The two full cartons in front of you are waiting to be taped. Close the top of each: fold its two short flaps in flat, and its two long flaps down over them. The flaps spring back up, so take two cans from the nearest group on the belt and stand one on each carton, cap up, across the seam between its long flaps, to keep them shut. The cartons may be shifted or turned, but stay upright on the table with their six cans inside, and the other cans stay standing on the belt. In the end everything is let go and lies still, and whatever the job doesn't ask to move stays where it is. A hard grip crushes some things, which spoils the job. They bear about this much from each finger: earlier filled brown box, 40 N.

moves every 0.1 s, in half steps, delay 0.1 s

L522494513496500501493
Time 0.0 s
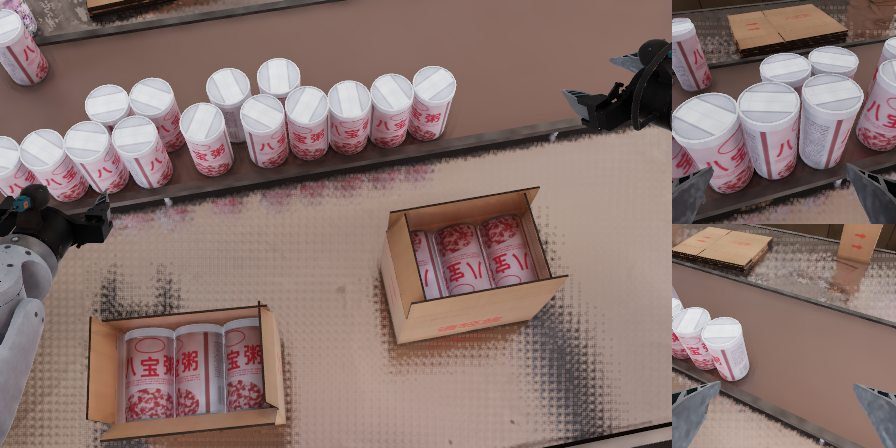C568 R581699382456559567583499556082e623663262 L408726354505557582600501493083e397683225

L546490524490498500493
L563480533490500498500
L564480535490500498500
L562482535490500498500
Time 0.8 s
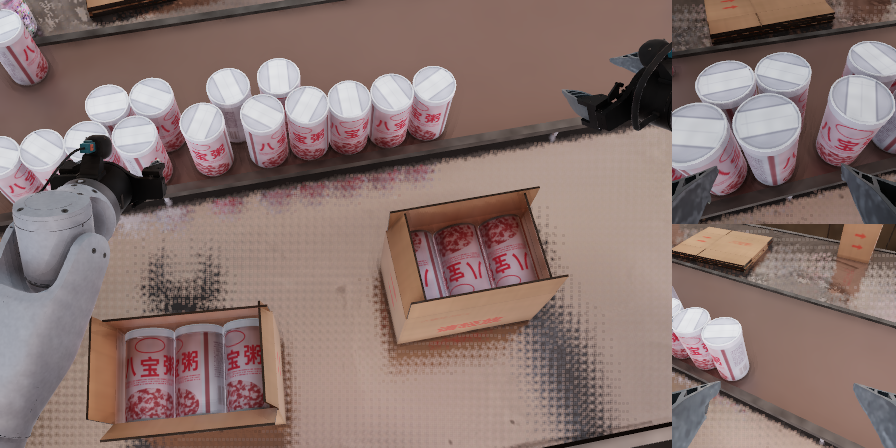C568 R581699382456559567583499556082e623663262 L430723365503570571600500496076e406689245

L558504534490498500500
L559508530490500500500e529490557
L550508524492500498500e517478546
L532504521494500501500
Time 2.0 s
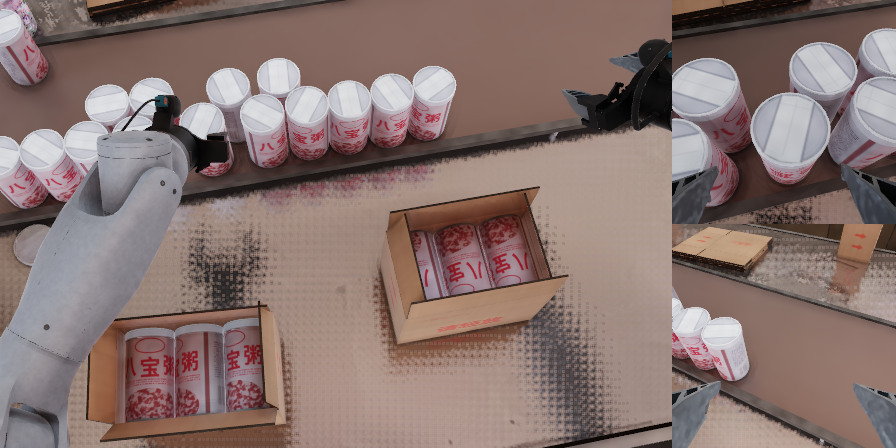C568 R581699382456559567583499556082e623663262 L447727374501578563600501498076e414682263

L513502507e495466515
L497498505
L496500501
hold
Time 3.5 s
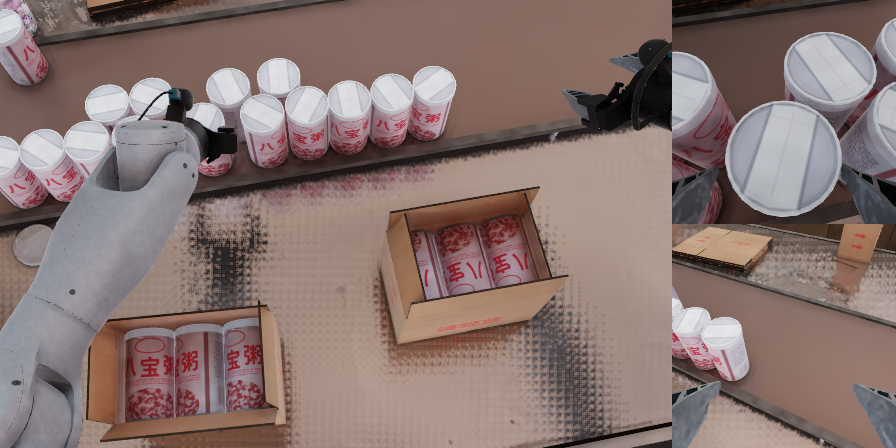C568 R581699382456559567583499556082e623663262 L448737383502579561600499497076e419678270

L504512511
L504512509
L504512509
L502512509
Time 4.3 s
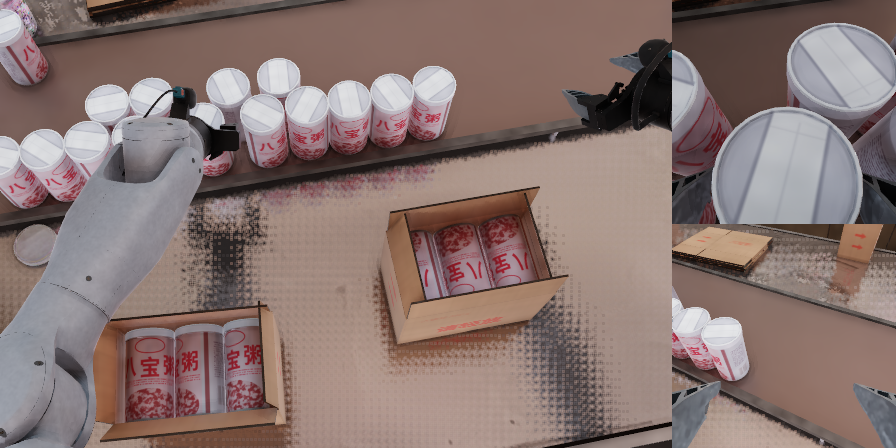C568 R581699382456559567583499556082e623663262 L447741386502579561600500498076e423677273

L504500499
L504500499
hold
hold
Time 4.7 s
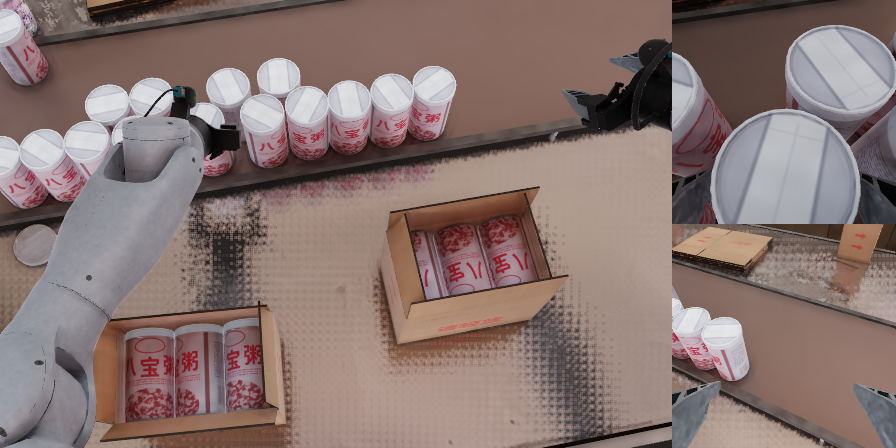C568 R581699382456559567583499556082e623663262 L448741386502579561600500497076e423676273

hold
L502500500500500502460
L500500500500498502460
L500502500500500500460
L498502500500500500460
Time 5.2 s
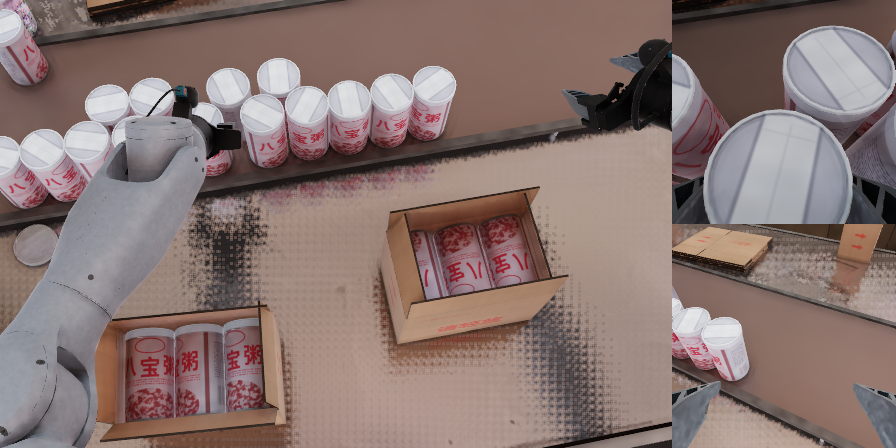C568 R581699382456559567583499556082e623663262 L448741386502579562600500497062e423677273

L498500500500500500460
L498500500500498500460
R495502493501490496500 L498470500
R493502484502480490500 L498442500
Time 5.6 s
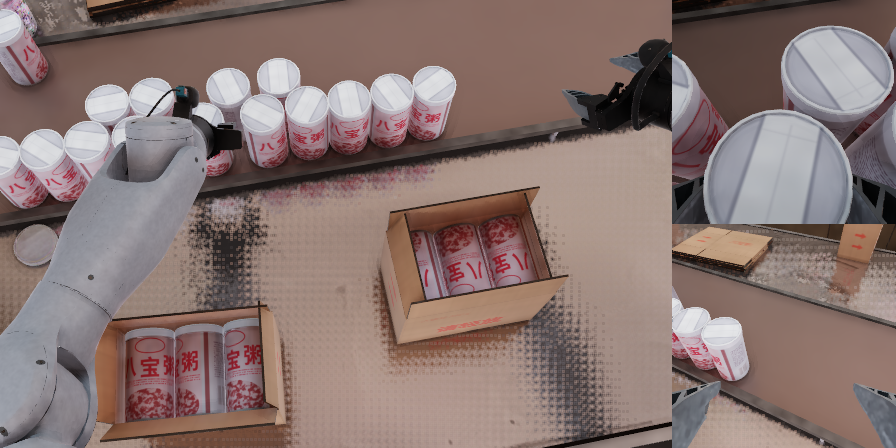C568 R580699381455560566581498558082e623662262 L448740385501580560600500498062e422676273

R495500487504484491500 L501432506
R494498489504484493500 L502424509504506499490
R493502484502480490500 L502422500502512500490
R496500489502482492500 L500422502504512499490
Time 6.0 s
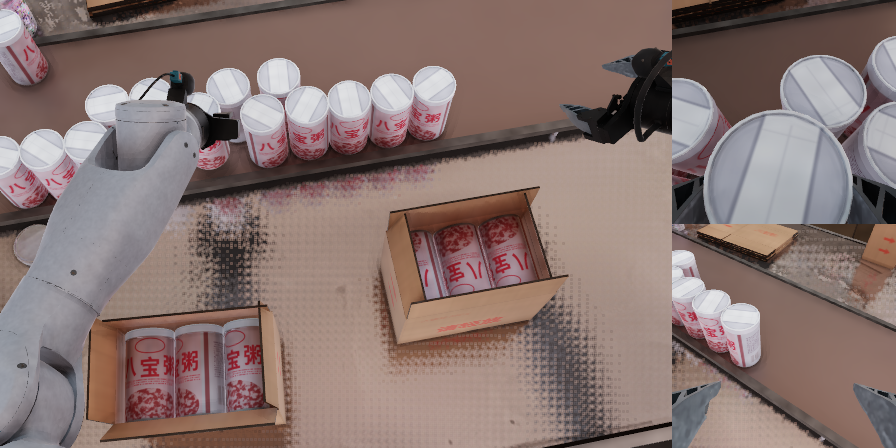C568 R579700378450562560572491569082e623662263 L448728384503580560600501494062e420671273

R492500488502482492500 L502420502504514499490e476446497
R493500486504480491500 L500418498502516498490e476438495
R490500488504482493500 L496422499504516501490
R492500488502482492500 L504426493504518501490
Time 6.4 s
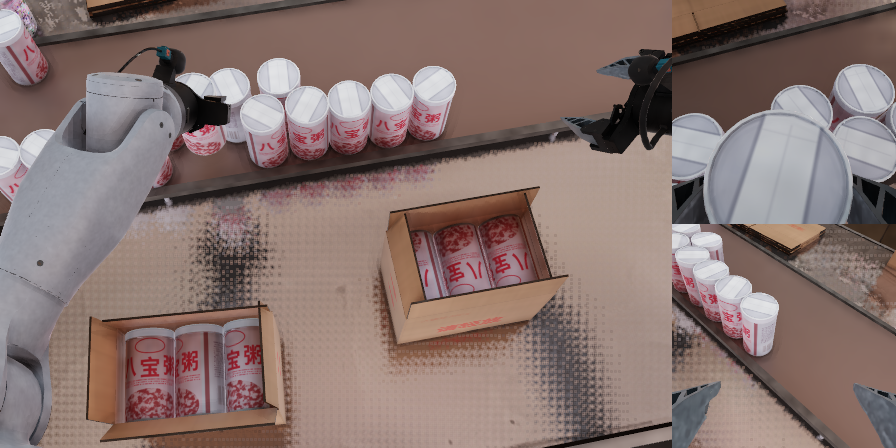C568 R578700375446565554561485578082e623662264 L449714383511579560598499483062e415662272

R491500486502478490500 L514428482502520500490
R492498488504482493500 L513430486504518501490e484442489
R491500486504480491500 L523438478504520501490e482440486
R489504482502476488500 L530446465502522502490
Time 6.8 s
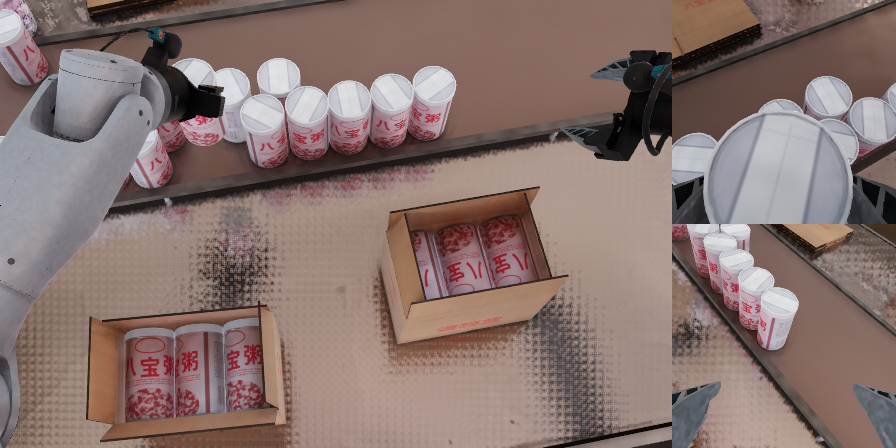C568 R576701372444568547547480586082e622662265 L453703379519580557595500468062e412654269

R492500490502484492500 L523462476502516500490
R492498490504482493500 L528472473504514499490
R489502482504474489500 L539478461502516500490e486464481
R488502479505472487500 L553478452502520498490e486458481
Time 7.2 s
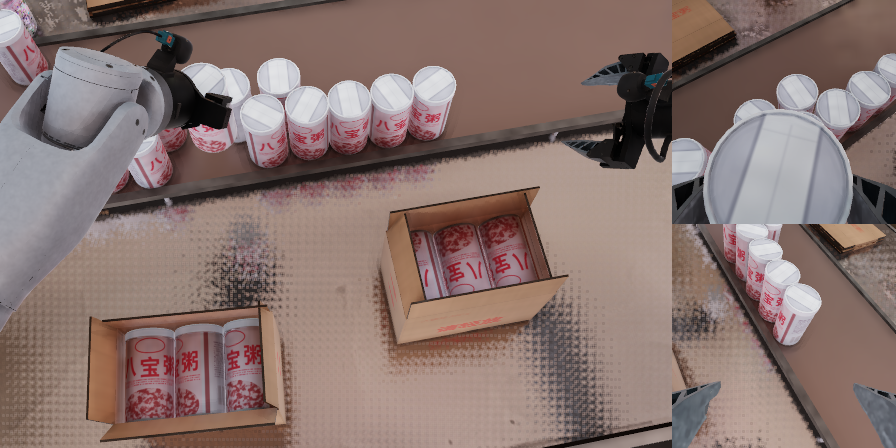C568 R574702368442571539531475592082e621662267 L460699371527580554590499457062e409649266

R486500479505472487500 L550476453504520501490
R486500481503472486500 L548480453502520500490
R488502481502472488500 L553482452500520500490
R486500481504470489500 L551482451502518500490e495468485
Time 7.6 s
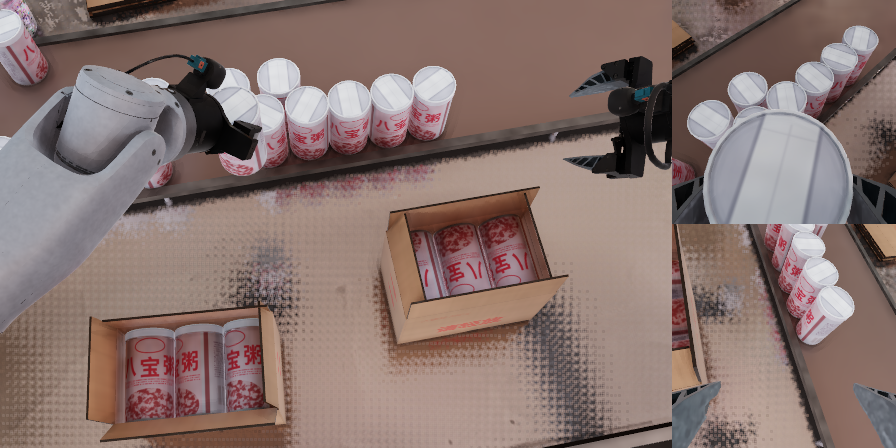C568 R572702363442576529509471595082e620662269 L470696361533580550583500445062e407643263

R488502479505470487500 L551482451502520498490e495462485
R486500481505472487500 L549480451502520500490
R486500481503472486500 L548482453502518500490
R486500479503470486500 L553484452502520498490
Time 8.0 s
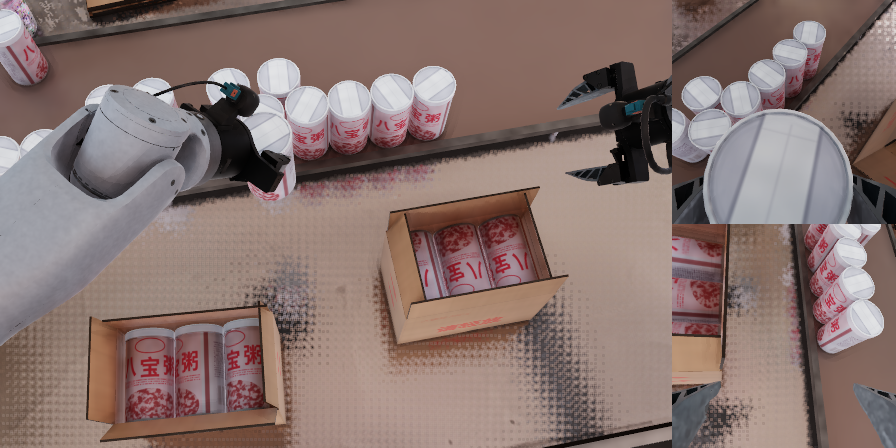C568 R570703359446582519485469594082e619662272 L480694351540580545575500434062e406639261

R486502479505470487500e496486511 L553482452502520498490e502470490
R486502479505472487500e496484509 L552480453502520498490e504464493
R488498479505472487500 L551480451502520500490
R489498482505470487500 L553484450502520500490
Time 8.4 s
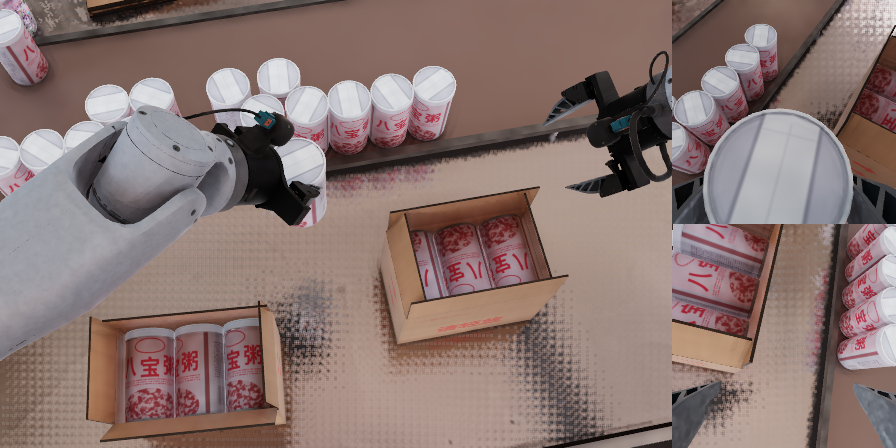C568 R568704354451586510463469588082e617661274 L490692340546579539565499424062e406635259

R486502479503470486500 L555484450502520500490
R490500488502484492500 L537484471502512498490e509472498
R490500490503486495500e500482502 L531486476502510498490e509468496
R493502486504482491500e500478502 L528488473502512500490
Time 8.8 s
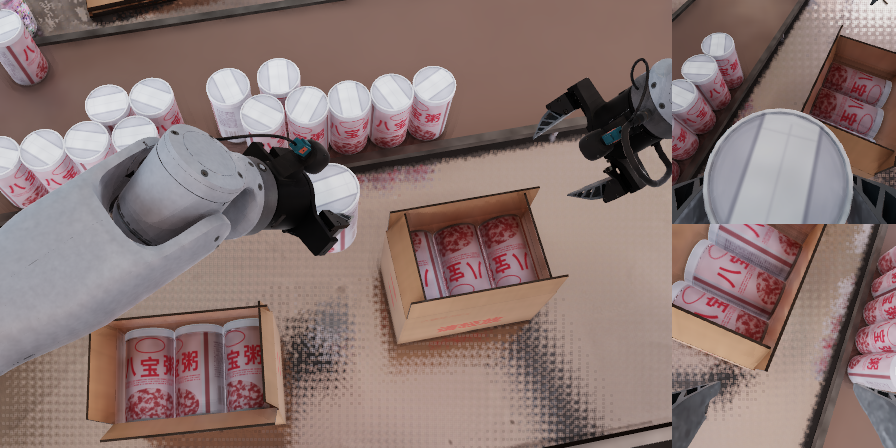C568 R566705351456590504448471580082e616660276 L497690333550579535558500418062e408632259

R497498487504482491500 L535488466502514500490
R499496494501490494500 L522490484502508500490
R497500495501492496500 L519488488502506498490
R495500495501490496500 L519488488502506498490e509474496
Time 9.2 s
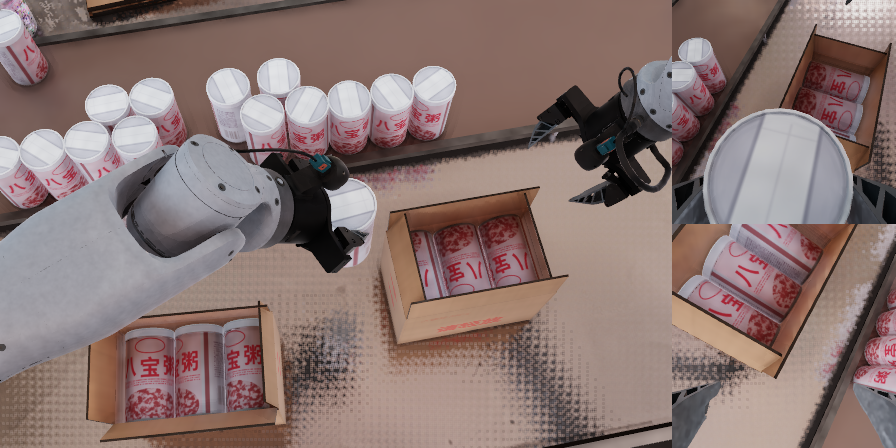C568 R565704349460591502440472575082e616657276 L502690328552580531552500415062e409629259

R495500493501490496500e500480502 L521488486502506498490e511468496
R497498495503492496500 L515492489502506500490
R498496498503494496500 L513494488
R499498496501494496500 L515494489500504500490
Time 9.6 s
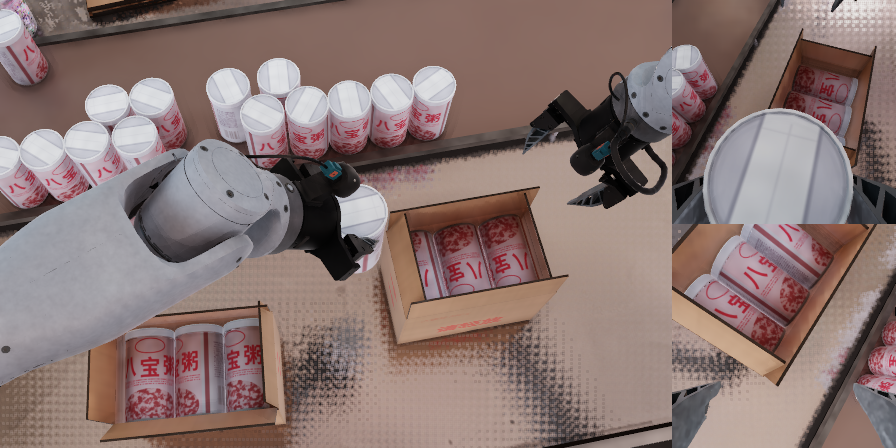C568 R565704348462592500435473571082e616655277 L505689325553579530549500413062e410625259

R499500494501494496500 L514492491502506500490
R497500495501492496500e500482500 L514490491502506498490e509480498
Re500480500 L511490494e509478496
R500496502 L504494499
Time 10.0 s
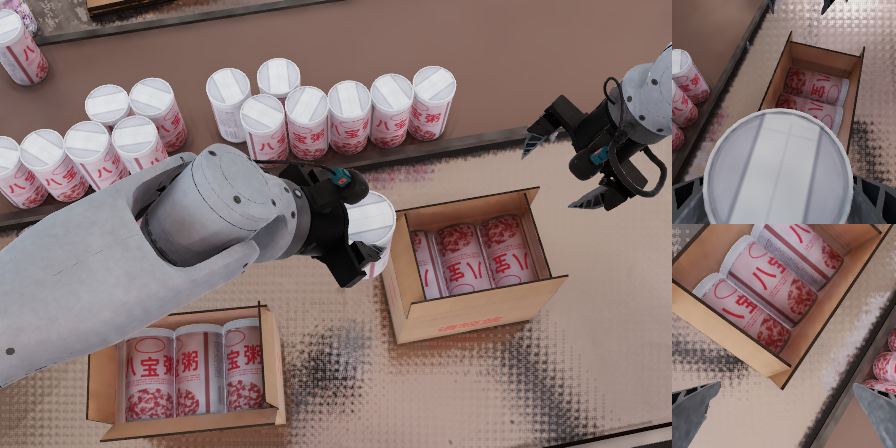C568 R565705346465594498431475568082e616654277 L507689323554579528547500412062e411624259

R497496504 L502496500
R498498500 L504494501
R500498500 L504494501
L504494501
L502496500
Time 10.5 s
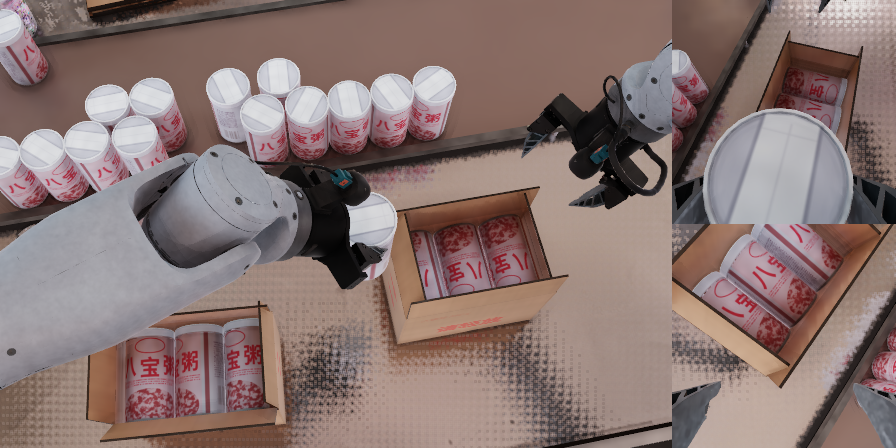C568 R565705347465593499431475568082e616653277 L507688323554579528547500411062e411623259

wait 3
R500530498 L502528498
R502560498 L505558497
R506556493 L501558494
R497546493 L507550495
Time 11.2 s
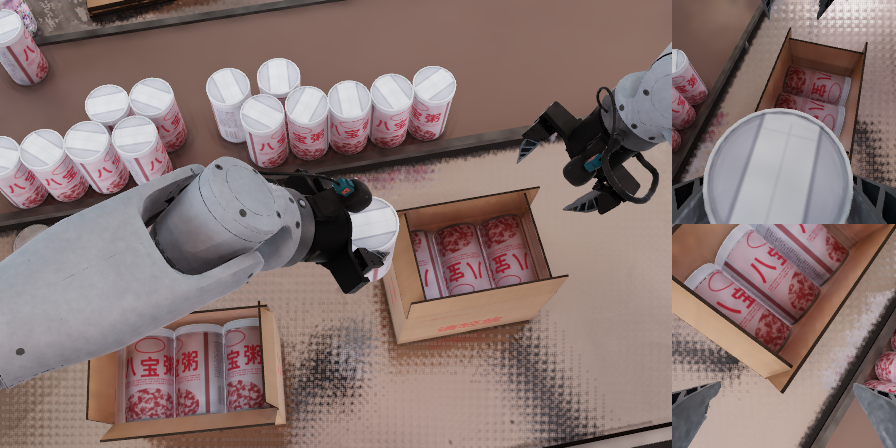C568 R565712347464593499431475568082e616654277 L508695323555579528546500411062e412625261

R487548495 L516548503
R475540491 L522544502
R466524489e497492505 L528528504
R461516492e494490507 L530518504
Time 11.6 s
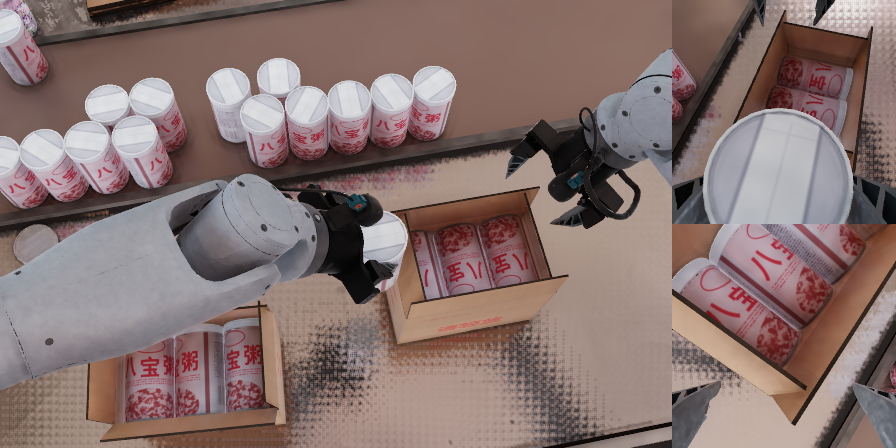C568 R560719346464593499431475568082e616655277 L512702324554579529546500411062e415628265

R465514493 L533516500
R464518495 L540520494
R465526493 L545524489
R473528492 L540526484e519524526
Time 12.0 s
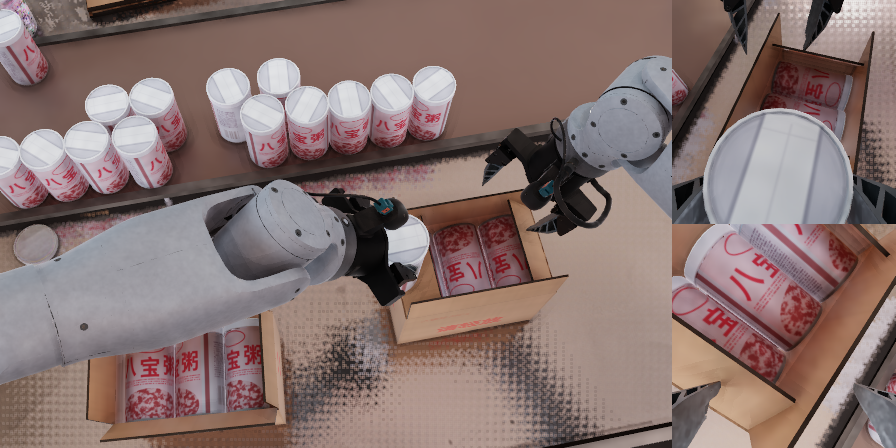C568 R553722345464593499431474568082e615655279 L520706323554579529547500412062e419629270

R483526492 L530526484e514524521
R495520487 L519520486
R498514477 L510512490
R506508462 L503506496
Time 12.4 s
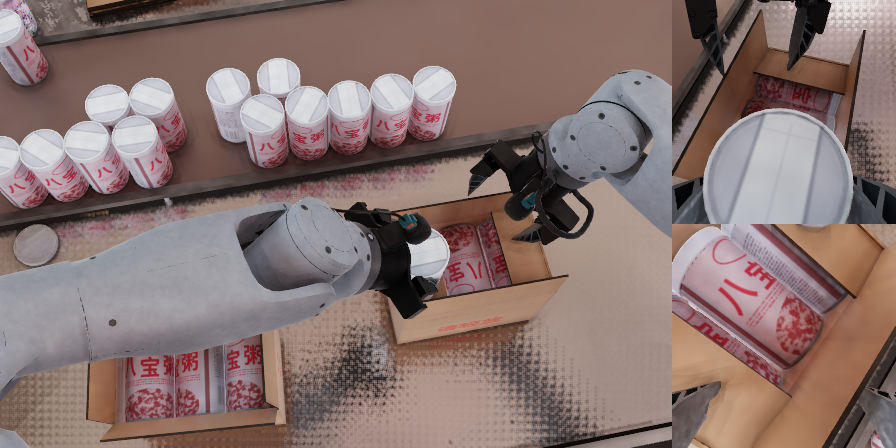C568 R551726342464593499431474567082e615656278 L524709321554579529546500411062e422632273

R512504449
R517502446
R520502451
R533502470496502497500 L501478496
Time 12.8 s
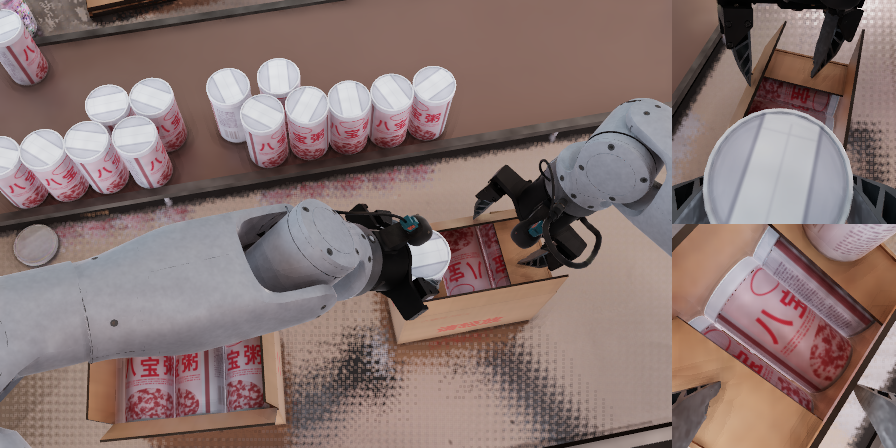C568 R553726333464593499431474567082e619655272 L524709321555579529546500411062e422631273

R544502486495502495500 L502454492
R547502499493502493500 L506432491
R546502505491502492500 L508426491
R541500508493500493500 L508432491
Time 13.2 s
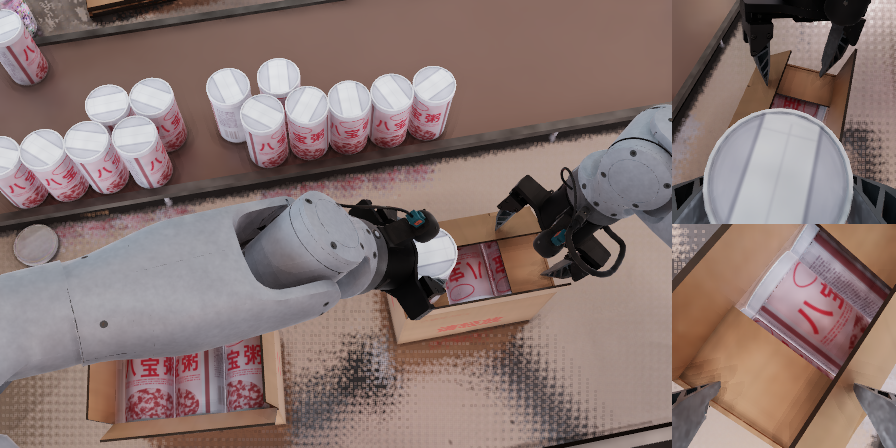C568 R562726331468595494430481569082e621655269 L526699318554579527546499411062e422627271

R535506509493500493500 L518452473
R533512509493500493500 L528470453
R529514506493500493500 L532480445
R518508504 L534492446
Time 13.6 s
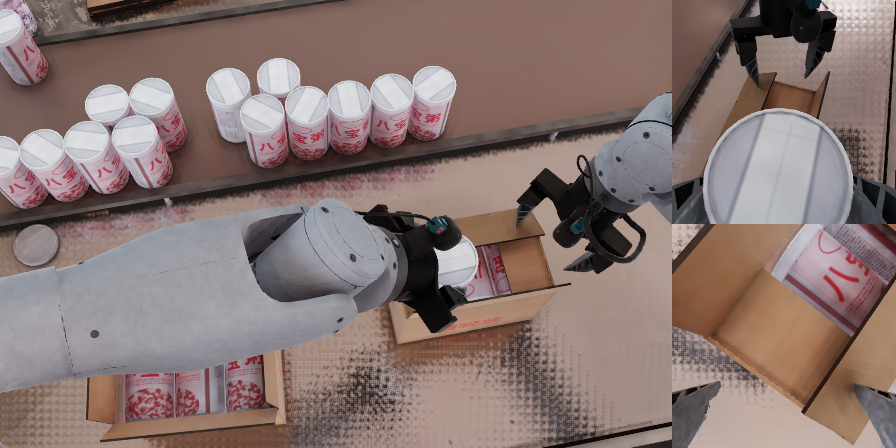C568 R568728333473596490429487569082e620655271 L530692310555579528547499412062e423623270

R506504501e497488504 L536504444e520498512
Re500486502 L534508446e520502514
L533530458
L532552472
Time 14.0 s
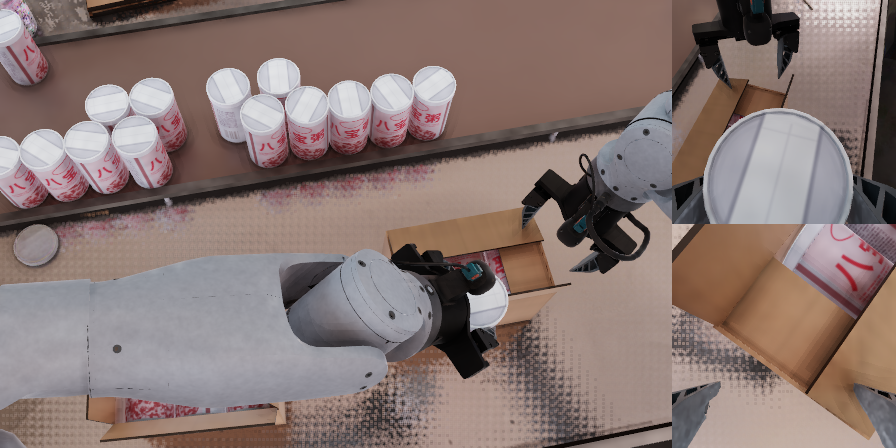C568 R569728333474596489429488570082e619654272 L538693301555578529547500412062e427622272

L518546479
L510530512
L508520549
L506514569
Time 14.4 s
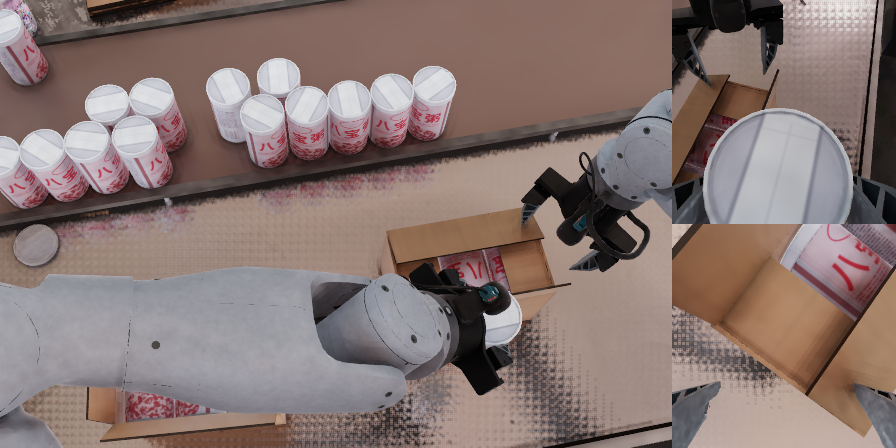C568 R569728333474596490429488570082e619653272 L541700303555579529546500411062e431625276

L506508573
L503504554e507522514
L503504554e509522514
Re500486500 L508500563
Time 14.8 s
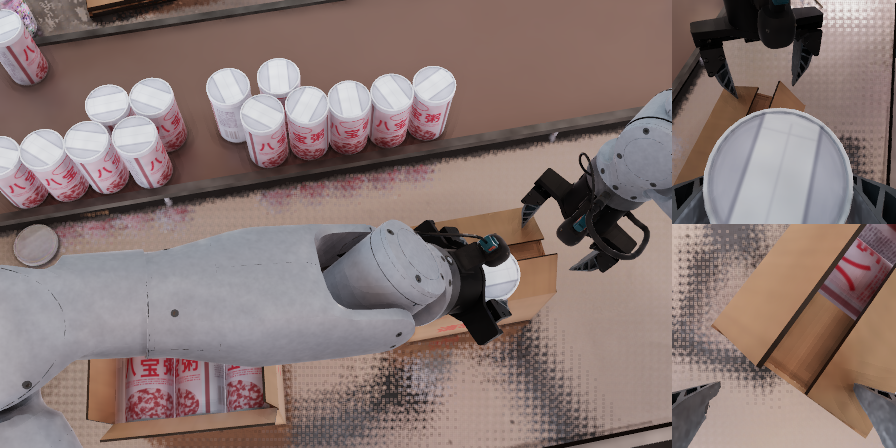C568 R569728333474596489429488570082e619653272 L542701313554579528546500411062e434628279

Re500486500 L505496556
L506504552
L508512551
R500504498 L503512546
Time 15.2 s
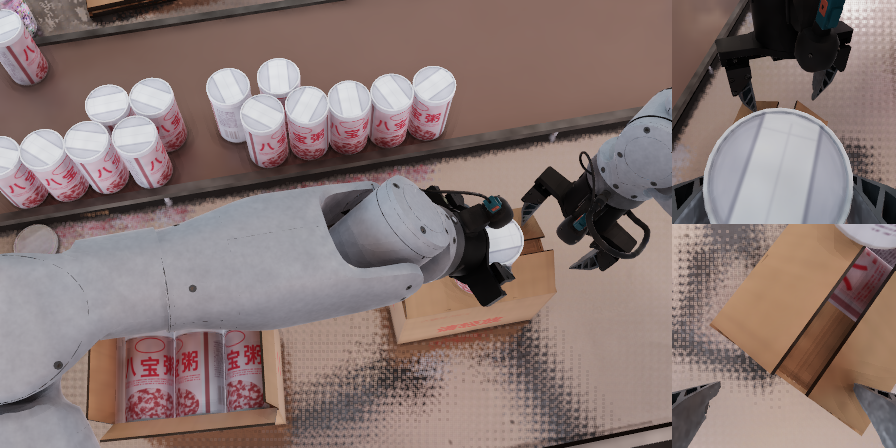C568 R569728333474596490429488569082e619652272 L544701325555579528546500411062e437630281

L501522527
L501530516
L500530512
L501524506
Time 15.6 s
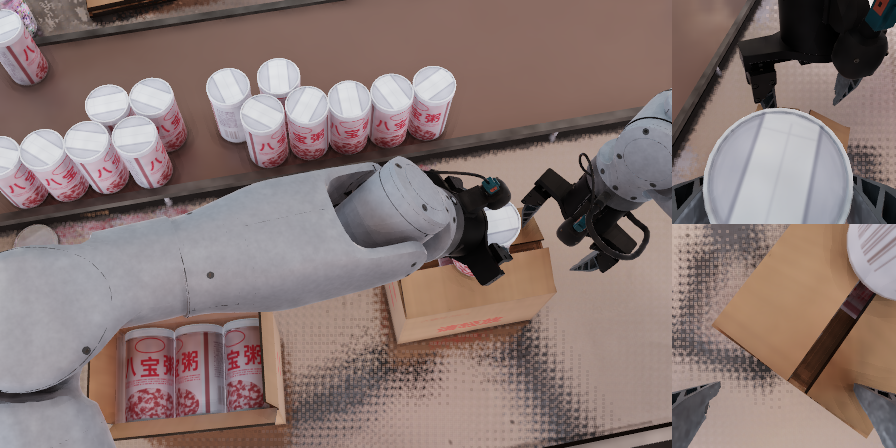C568 R569728333474596489429488570082e619652272 L545705330555579529546500411062e440633283

L500520502
L498520500
Re500486500 L496518499e497518504
Re500486500 L496518501e497518504
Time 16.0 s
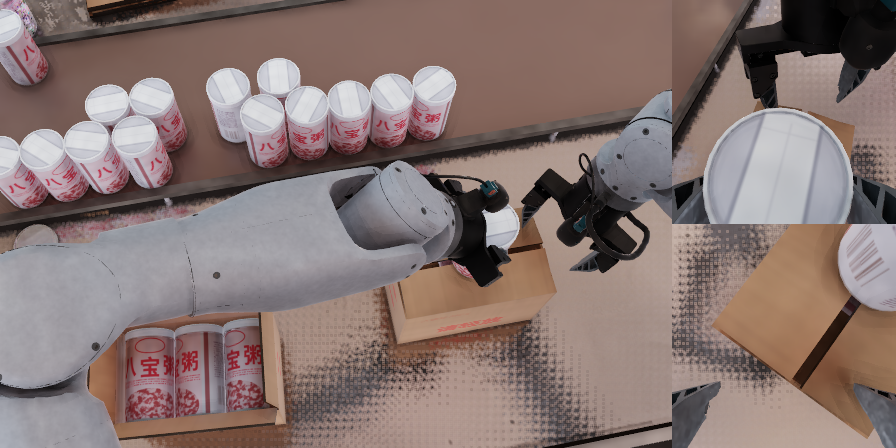C568 R569729333473596489429488570082e619651272 L545709330555579529546500411062e440635284

R502496502 L498516500
L498512502
R503502496 L497508504
L495506503
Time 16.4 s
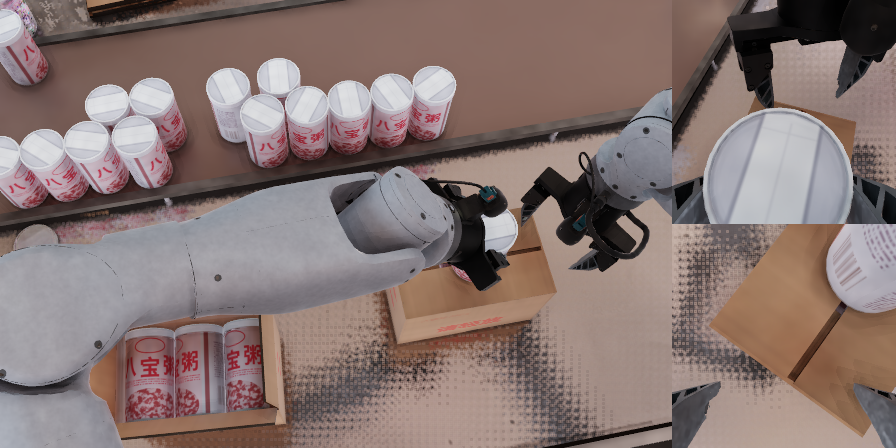C568 R569728333474596490429488569082e619650272 L545710330555579528546500411062e440637284

L496504501
L496504501
L498504502
L498504502
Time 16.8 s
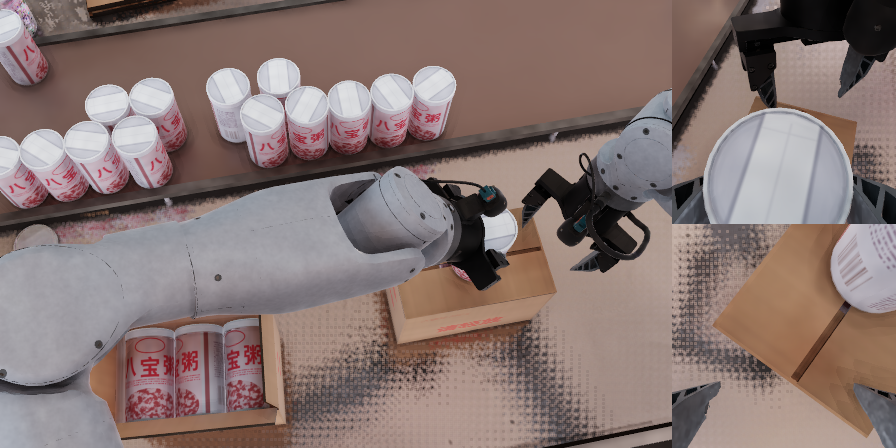C568 R569728333474596489429488570082e619650272 L545710330555579528546500411062e440637284

L496504501
L498502502
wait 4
R500500500500500500494 L498502502500500500521
R500500500500500500494 L498502502500500500521
L500502500500500500517
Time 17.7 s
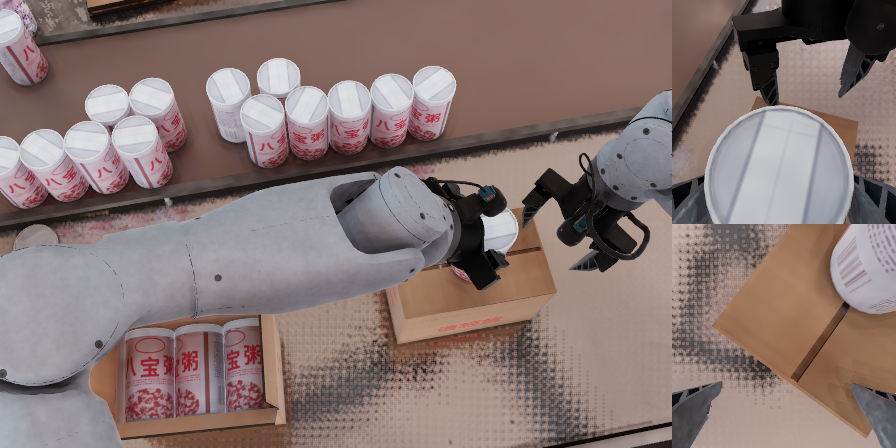C568 R569728333474596489429488570077e619650272 L545711330554579529546500411078e440637284

hold
hold
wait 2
R509482506499510504500 L482472488
R518464512499520506500 L462442478
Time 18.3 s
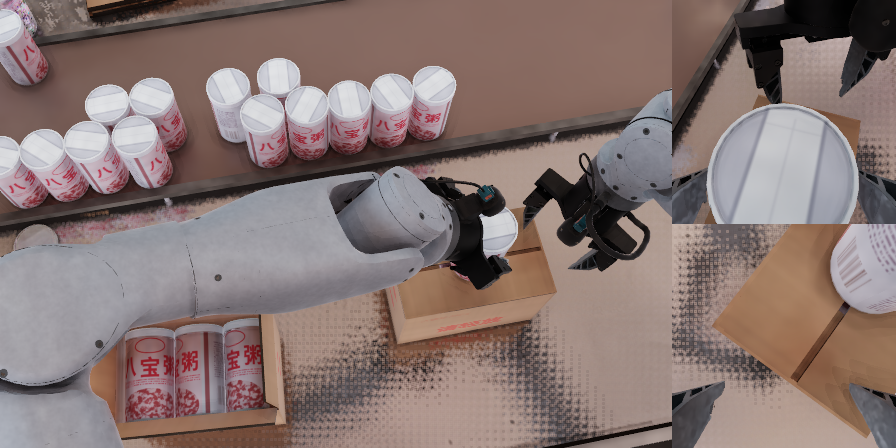C568 R569727333472595489430488571077e619650272 L544710329555579528546499411081e438635283

R527454520499526506500 L449428479
R527452520498526508500 L445430481
R524456521498526508500 L441450480502506502500
R522460523499528506500 L440464484503512505500
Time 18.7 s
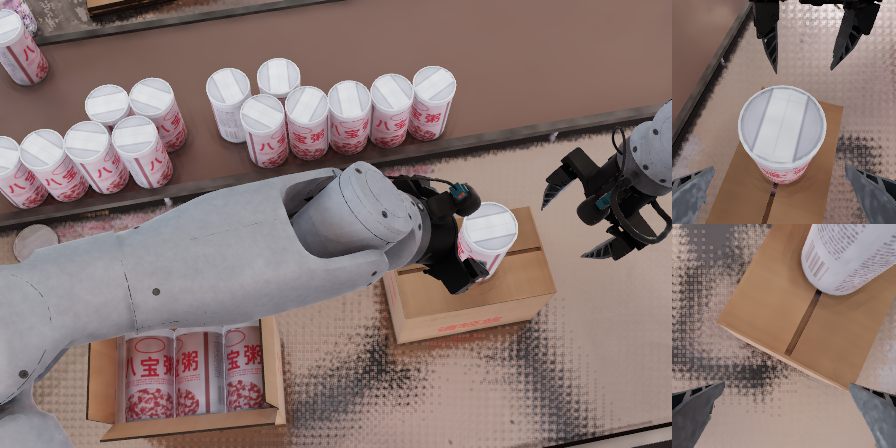C568 R574718336466594493445486582077e621649269 L533697324555579527544500410081e428630276

R513468525499526506500 L435482487505514505500
R507472528498526508500 L431494488507516506500
R500482533498526508500 L429504490505518507500
R492488537499524506500 L431506490505518507500
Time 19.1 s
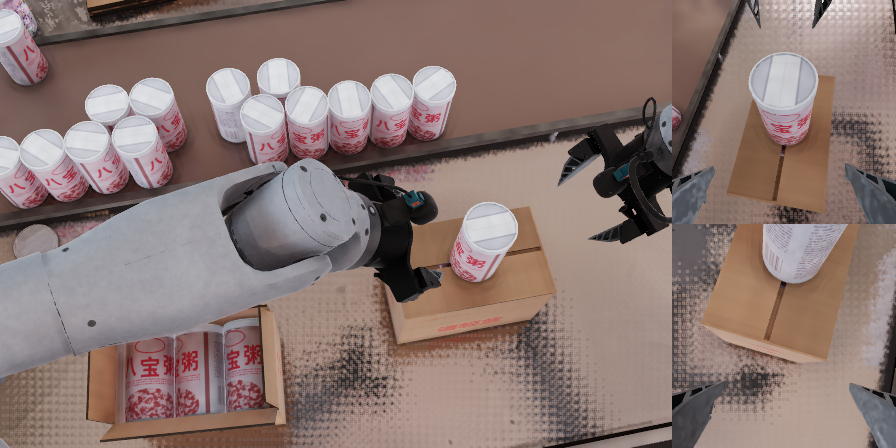C568 R575713342460592499463485592077e621649269 L520696321555581523532506405081e418628269

R484496540497524505500 L430506492507516507500
R478502540497522505500 L431504490505518507500
R478508540497522505500 L431504490505518507500
R476510540499522506500 L430504492505516505500
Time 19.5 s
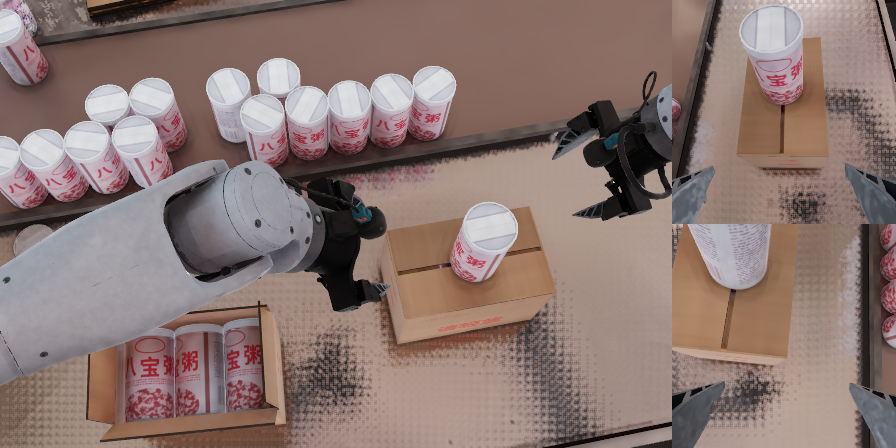C568 R571712350456590505480485597077e618648273 L506697319553582519518511402081e411627261

R476510538499520506500e483488525 L431506490505516505500
R476510538497520505500e480488527 L429506490507516507500
R479506541497520504500 L431504490505518507500
R478506540497520504500 L433504490505518507500
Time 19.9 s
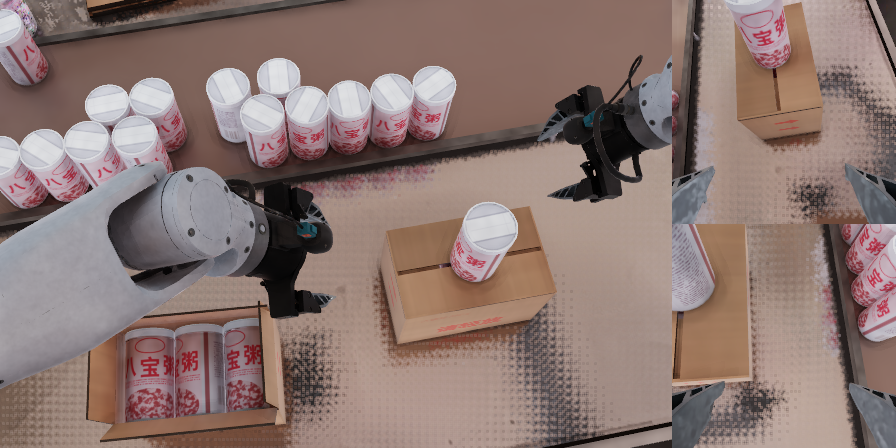C568 R566714359453587511496485599077e615647277 L492699316552584514502515401081e405627253

R478510538497520505500 L430504494507516507500
R476508540497520505500 L430504492505516505500e473518464
R476510538497522505500 L430504492505516505500e475520464
R474510538497522505500 L432506492505516505500
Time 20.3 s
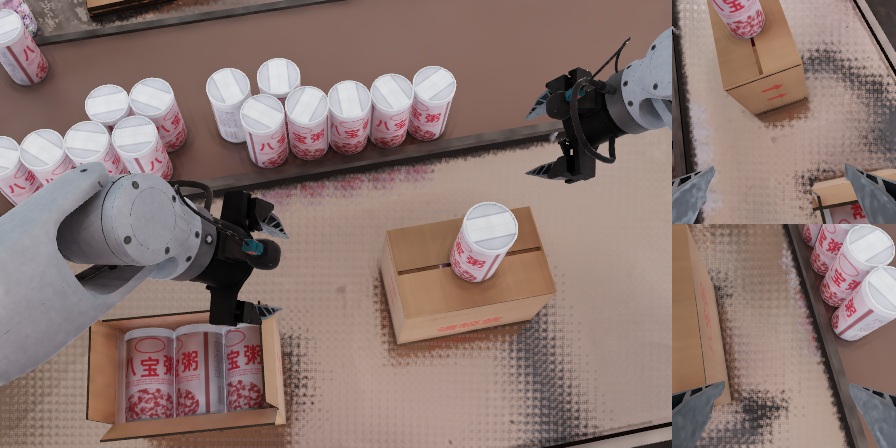C568 R561715367451585517512487598077e612647282 L478700314550586511488520403081e401629247

R476512538497520505500 L431506490505518505500
R476510540497520505500 L430504492505518505500
R474510540497522505500 L428504492507516507500
R474510540497522505500 L426504491507516507500
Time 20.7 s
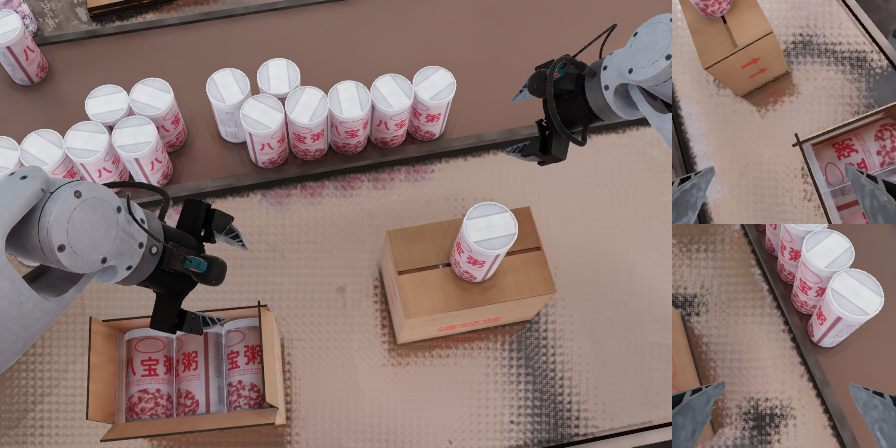C568 R556716375450584524528490595077e608649286 L464701312547588508473523406081e397632240

R474510536497518505500 L433504490505516505500
R474512538497520505500 L432504492505516505500
R474512540497522505500 L428506492507518507500
R474510536497520505500 L432506492505516507500
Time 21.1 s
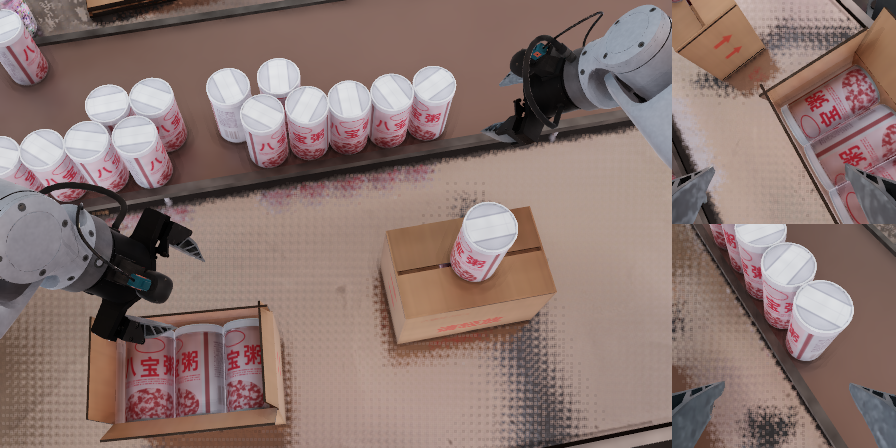C568 R551718384451582530543493590077e603651290 L450703310543590505458525413081e395634235

R475516534497520505500 L433504490505516507500
R475522532497522505500 L431504490507516507500
R476526526497520505500 L436504491505514505500
R483518515497510504500 L460502496504508503500
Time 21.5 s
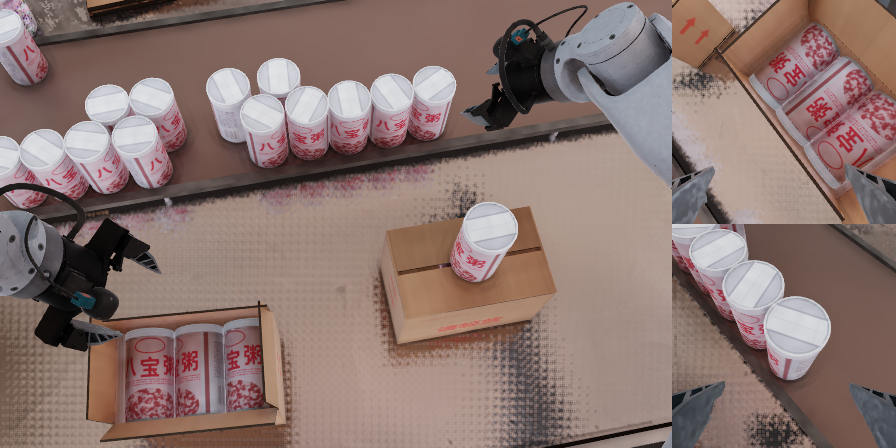C568 R547721391452580537557496582077e599653294 L437704307540592503446526420081e393637231

R488518510498508502500 L468502498502506502500
R488518510499510504500 L466502495502510502500
R489520506499510504500 L466504495504508503500
R491518504498508502500 L472504496504506503500
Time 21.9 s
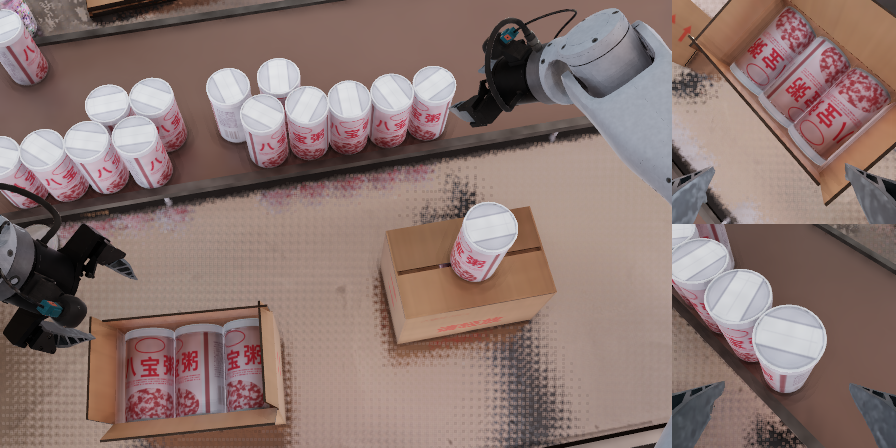C568 R545724393453579540562498578077e597656295 L431704307538592502441526424081e393638229

R491514502498506502500 L478502496
R493512505 L480500498500502502500
R495512503498504502500 L482500498502504502500e502486498
R493510503498506502500 L484502499e503484496
